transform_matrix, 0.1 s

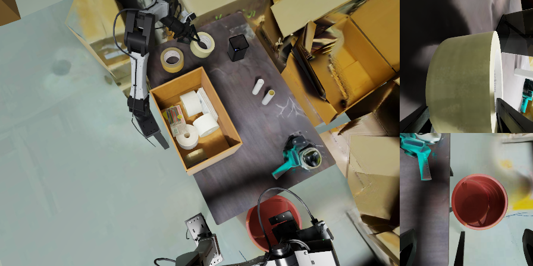R 272 -357 301, 47 -2 -88, -2 -100 1, 98. L 383 526 58, 55 -54 -64, 38 -52 76, 57. Camera 75 -122 1047, 11 22 -97, 89 -46 0
right matrix: 0.883 -0.016 0.470 0.272 -0.009 -1.000 -0.017 -0.357 0.470 0.011 -0.883 0.301; gripper: 0.098
left matrix: 0.743 0.382 0.550 0.383 0.664 -0.522 -0.536 0.526 0.082 0.763 -0.641 0.058; gripper: 0.057

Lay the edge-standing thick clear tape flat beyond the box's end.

right matrix: 0.883 -0.017 0.470 0.272 -0.010 -1.000 -0.017 -0.357 0.470 0.011 -0.883 0.301
left matrix: 0.746 0.372 0.553 0.383 0.661 -0.518 -0.544 0.523 0.084 0.771 -0.632 0.058; gripper: 0.016
